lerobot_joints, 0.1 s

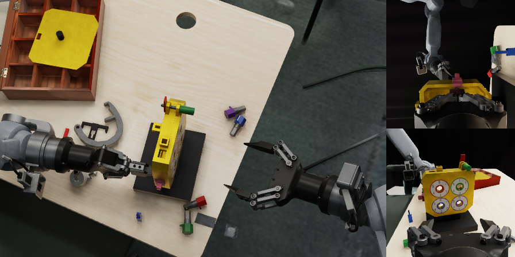R joints -40 61 -6 92 17 -14 -61, 418 81 117, 5 93 -36, 100 -5 0, 90. L joints 20 -21 66 -75 68 -30 -76, 349 209 110, 22 -98 0, 0 0 -100, 0. Camera 108 33 1015, 35 15 -92, 40 -92 0
{"right_j1.pos": -40.5, "right_j2.pos": 61.3, "right_j3.pos": -6.2, "right_j4.pos": 91.6, "right_j5.pos": 16.7, "right_j6.pos": -14.1, "right_j7.pos": -61.5, "right_grip.pos": 100, "left_j1.pos": 20.5, "left_j2.pos": -20.9, "left_j3.pos": 66.5, "left_j4.pos": -74.9, "left_j5.pos": 67.6, "left_j6.pos": -29.7, "left_j7.pos": -75.8, "left_grip.pos": 0}

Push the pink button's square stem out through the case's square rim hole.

{"right_j1.pos": -40.5, "right_j2.pos": 61.3, "right_j3.pos": -6.2, "right_j4.pos": 91.6, "right_j5.pos": 16.7, "right_j6.pos": -14.1, "right_j7.pos": -61.5, "right_grip.pos": 100, "left_j1.pos": 20.8, "left_j2.pos": -20.6, "left_j3.pos": 66.7, "left_j4.pos": -75.4, "left_j5.pos": 67.6, "left_j6.pos": -29.3, "left_j7.pos": -75.6, "left_grip.pos": 0}
